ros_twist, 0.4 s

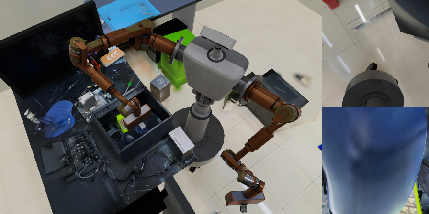R 457 -194 138, -1 -4 -100, 97 -25 0, 65. L 481 463 89, 13 1 -99, 65 -76 7, 84. Base. Camera 826 244 1285, -41 -31 -86, -60 80 0

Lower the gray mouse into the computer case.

right_twist: {linear: {x: 0.007, y: 0.020, z: -0.176}, angular: {x: 0.00, y: 0.00, z: 0.00}}
right_gripper: {position: 0.059}
left_twist: {linear: {x: 0.000, y: 0.000, z: 0.000}, angular: {x: 0.00, y: 0.00, z: 0.00}}
left_gripper: {position: 0.084}
cmd_vel: {linear: {x: 0.000, y: 0.000}, angular: {z: 0.000}}
